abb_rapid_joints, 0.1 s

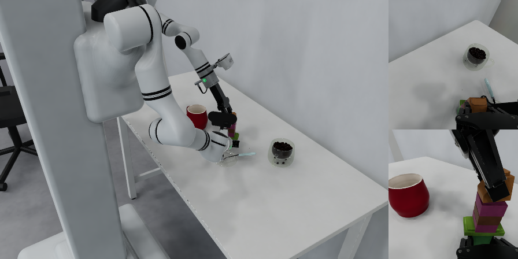R joints 5 117 -108 -54 106 28 -103, 392 -111 17, 63 54 -56, 66 -75 1, 31. L joints -71 -105 148 65 -64 -36 -27, 397 -100 129, 27 -47 -84, -75 -65 13, 31. Camera -294 -915 780, 45 70 -56, 84 -55 0
T_ROB_R: MoveAbsJ [5.1,117.1,-107.8,-53.9,106.5,27.8,-103.5], vmax, fine, tool0;
T_ROB_R: g_MoveTo 31.4;
T_ROB_L: MoveAbsJ [-71.0,-104.8,148.3,65.2,-64.3,-35.7,-27.2], vmax, fine, tool0;
T_ROB_L: g_MoveTo 31.1;

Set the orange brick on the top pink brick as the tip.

T_ROB_R: g_MoveTo 18.9;
T_ROB_L: MoveAbsJ [-78.0,-108.1,148.7,61.6,-63.4,-42.8,-29.8], vmax, fine, tool0;
T_ROB_L: g_MoveTo 18.7;
